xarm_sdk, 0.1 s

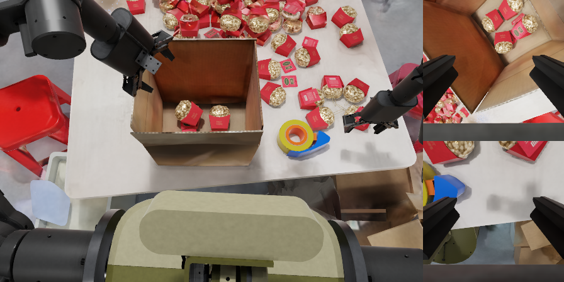R 397 -412 126, 0 0 -100, 1 -100 0, 76. L 410 164 384, 24 -22 -95, -78 53 -32, 76. Camera 22 10 978, 35 4 -94, 5 -100 -2
right.set_servo_cartesian([397.3, -412.0, 126.0, 180.0, 0.2, 0.4])
right.set_gripper_position(829)
left.set_servo_cartesian([409.9, 164.0, 383.6, -161.1, -2.2, -124.8])
left.set_gripper_position(827)

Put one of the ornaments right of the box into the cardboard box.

right.set_servo_cartesian([397.2, -412.0, 126.0, 179.9, 0.2, 0.4])
left.set_servo_cartesian([401.3, 209.4, 387.0, -163.3, -1.8, -124.7])
left.set_gripper_position(850)
